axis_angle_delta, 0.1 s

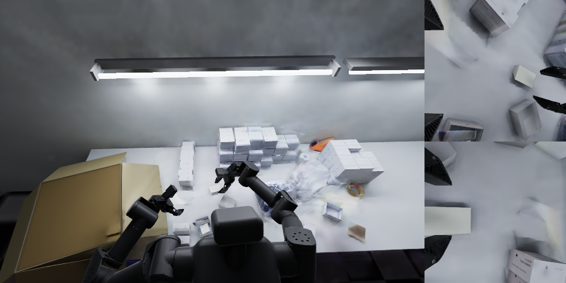R 496 21 68, -13 50 -85, 97 24 0, 72. L 360 260 138, 34 -47 -82, -81 -59 0, 108. Camera -90 72 1263, 64 -2 -77, -3 -100 0

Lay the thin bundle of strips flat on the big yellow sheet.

right position: 0.7 -0.4 -0.1; rotation: -0.68 -0.46 -0.57 0.8; gripper: 7.3
left position: 0.0 0.0 0.0
